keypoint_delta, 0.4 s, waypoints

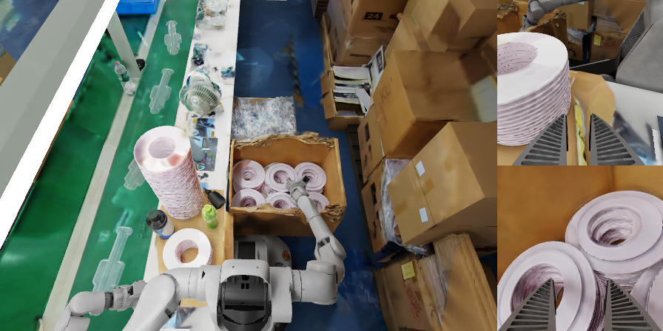R 289 1502 785, 8 78 62, 77 35 -54, 75. L -300 1241 155, 73 64 23, 30 -1 -95, 34. Camera 1321, 1 86 52, 100 -1 0

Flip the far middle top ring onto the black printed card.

R499516505508499497494495506 L500500500502500495499501504
